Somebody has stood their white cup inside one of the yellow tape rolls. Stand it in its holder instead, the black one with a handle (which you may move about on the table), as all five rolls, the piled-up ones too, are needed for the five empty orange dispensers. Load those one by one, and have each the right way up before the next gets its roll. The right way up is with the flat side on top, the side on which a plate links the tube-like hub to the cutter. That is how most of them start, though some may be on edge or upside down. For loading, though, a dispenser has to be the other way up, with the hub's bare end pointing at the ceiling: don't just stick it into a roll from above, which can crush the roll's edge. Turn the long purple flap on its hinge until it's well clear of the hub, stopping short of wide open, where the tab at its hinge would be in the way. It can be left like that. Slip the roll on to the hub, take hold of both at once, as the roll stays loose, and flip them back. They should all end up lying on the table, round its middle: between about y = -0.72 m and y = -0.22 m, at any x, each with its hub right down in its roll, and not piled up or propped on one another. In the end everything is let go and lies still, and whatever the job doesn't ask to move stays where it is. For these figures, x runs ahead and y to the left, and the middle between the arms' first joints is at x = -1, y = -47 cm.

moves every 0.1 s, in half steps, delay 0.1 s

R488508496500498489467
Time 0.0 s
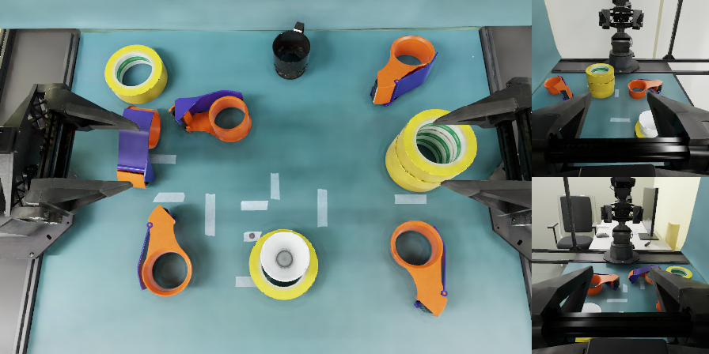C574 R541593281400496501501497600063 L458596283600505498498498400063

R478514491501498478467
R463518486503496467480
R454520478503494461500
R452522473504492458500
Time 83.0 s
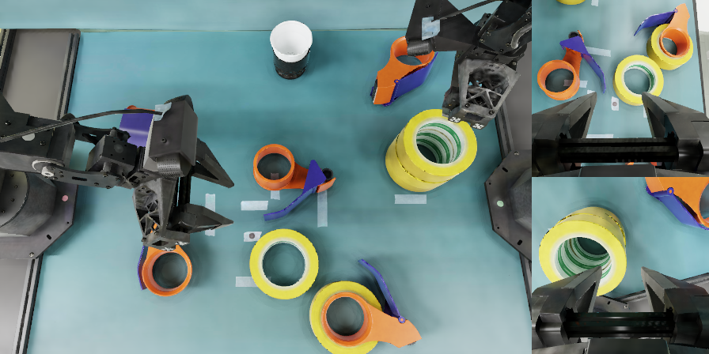C574 R567635316499600501534499594043 L481622274575565488505476403050

R511508496 L485472482474484469500
R511506496 L486474484475484471500
R511506496 L487472488473484472500
R511506496 L486472490475484471500
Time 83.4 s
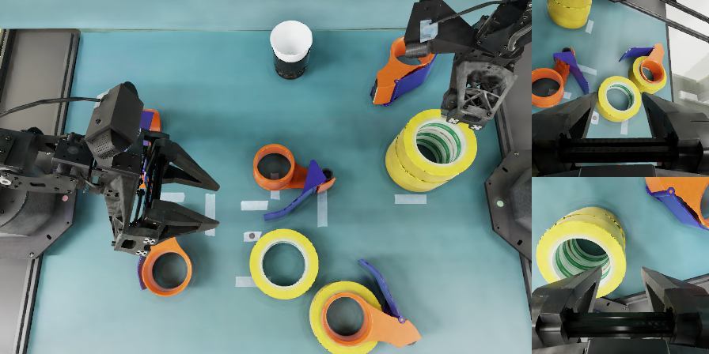C574 R567635316499600501534499594043 L478615273587548487509460409050

R511506496 L485472495473486472500
R511506496 L486470497473486472500
R509504497 L487472498475490473500
R508502497 L487474498478490474500
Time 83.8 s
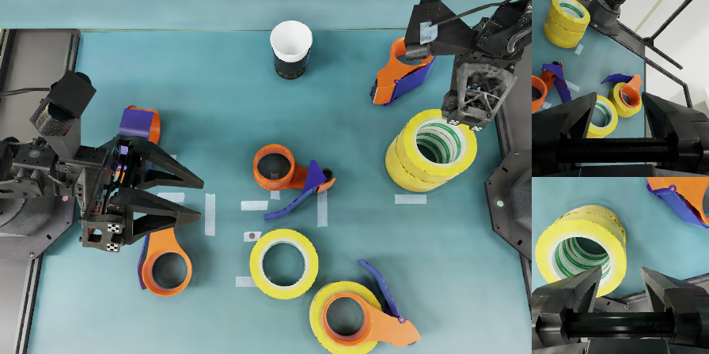C574 R568636316500600501534500594043 L475606273596527491509441420050

R504500499 L495490498488494483500
L497492497489496487500
L496496499488496490500
L496494499490496489500
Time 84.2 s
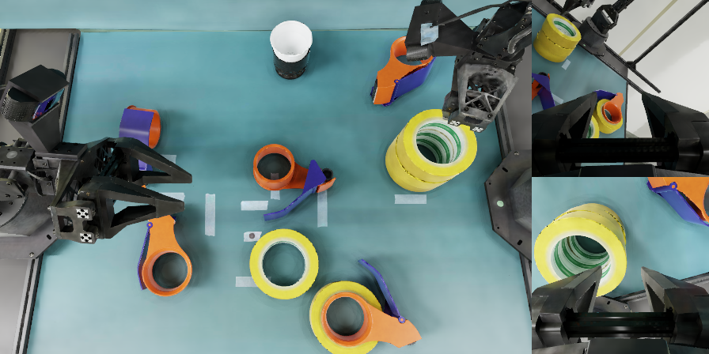C574 R568636316500600500534500594043 L472600274599512494504431428050

L499498496492498490500
L504506492
L504508494497500499500
L502508495497500497500
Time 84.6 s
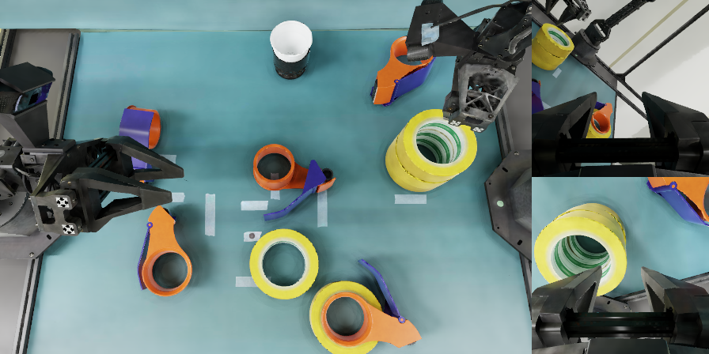C574 R568636316500600501534500594043 L470596276600504496500426433050

L502506495494498496500
L502504495494498496500
L504510492
L508514493
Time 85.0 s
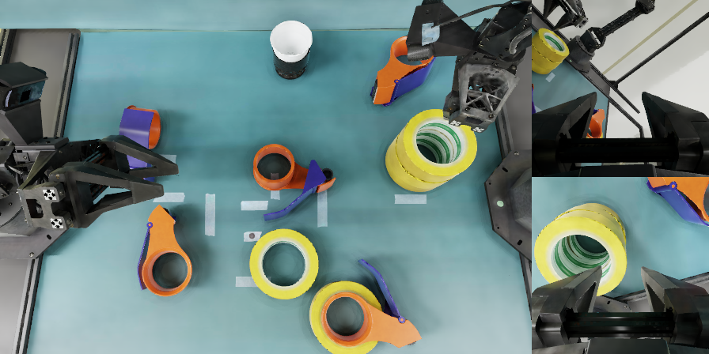C574 R568636316500600501534500594043 L469594276600498498497422438050

L509518490504502505500
L509518490504502505500
L509518490506502504500
L509520490506502504500
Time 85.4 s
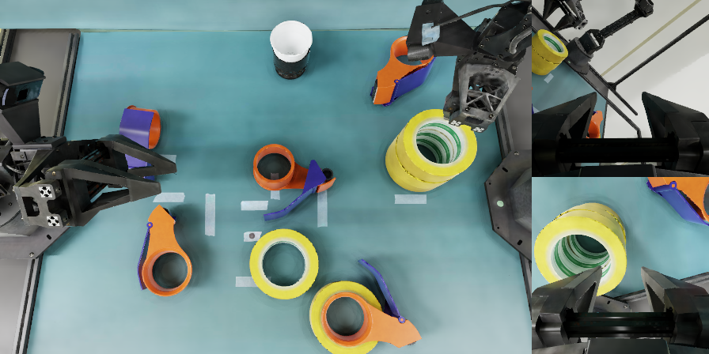C574 R568636316500600500534500594043 L469593277600498499497421439050

L511520490506504506500
L511520490506504506500
L511520490505502507500
L512520491505502507500
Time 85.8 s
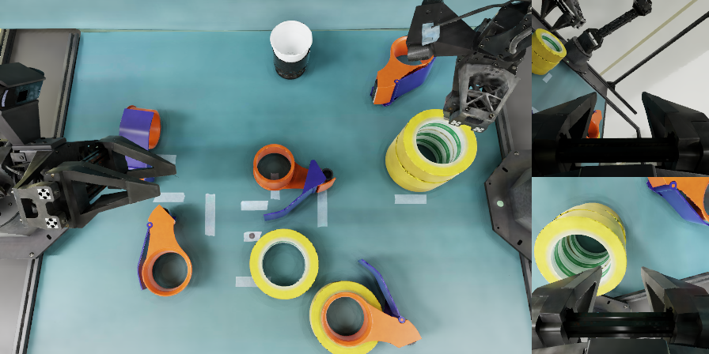C574 R568636316500600500534500594043 L468594276600497498497421439050

L512520491506502506500
L512520491506502506500
L512518491506502506500
L512520491506502506500
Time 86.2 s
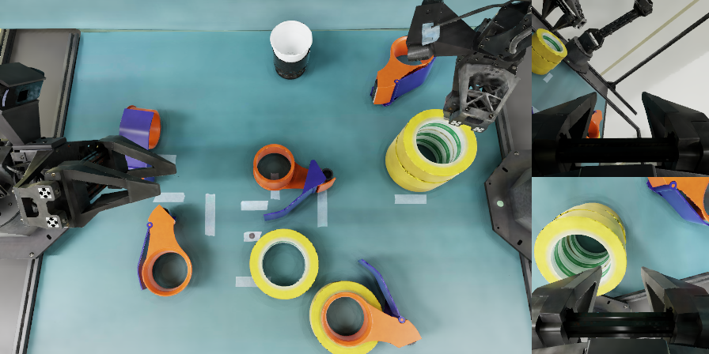C574 R568636316500600500534500594043 L468594276600497498497421439050

R503518497 L512518491506502504500
R506538494 L510518492506502504500
R504546494 L512520491506502506500
R502548495 L512520493505502507500
R501538497 L512522493505502507500
